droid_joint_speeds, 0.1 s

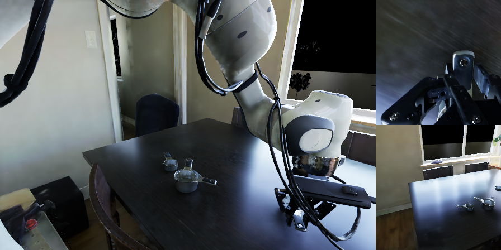R joints -35 51 1 -92 0 142 -59, 561 -381 23, -2 1 -100, -41 91 2, 32. Camera 62 -415 433, 73 61 -32, 64 -76 1

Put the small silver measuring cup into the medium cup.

[-0.02, -0.01, 0.01, -0.01, 0.01, 0.00, -0.02, 1.00]
